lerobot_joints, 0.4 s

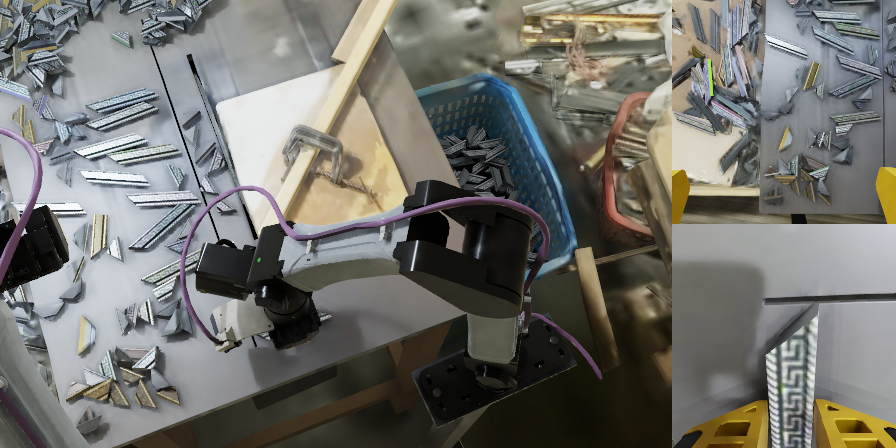R joints 54 100 56 -45 0 -33, 167 -2 13, 0 0 -100, 100 -6 0, 19. L joints 12 76 98 -83 7 11, 272 267 318, 49 -2 -87, -3 -100 1, 93. Camera -148 68 1123, 35 -16 -92, -40 -91 0
{"right_j1.pos": 54.1, "right_j2.pos": 100.2, "right_j3.pos": 55.6, "right_j4.pos": -45.3, "right_j5.pos": -0.1, "right_j6.pos": -32.8, "right_grip.pos": 21, "left_j1.pos": 11.8, "left_j2.pos": 75.9, "left_j3.pos": 98.0, "left_j4.pos": -83.3, "left_j5.pos": 6.8, "left_j6.pos": 11.1, "left_grip.pos": 100}

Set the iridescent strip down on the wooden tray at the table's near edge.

{"right_j1.pos": 54.1, "right_j2.pos": 100.2, "right_j3.pos": 55.5, "right_j4.pos": -45.0, "right_j5.pos": -0.1, "right_j6.pos": -32.8, "right_grip.pos": 48, "left_j1.pos": 11.8, "left_j2.pos": 75.9, "left_j3.pos": 98.0, "left_j4.pos": -83.3, "left_j5.pos": 6.8, "left_j6.pos": 11.1, "left_grip.pos": 100}
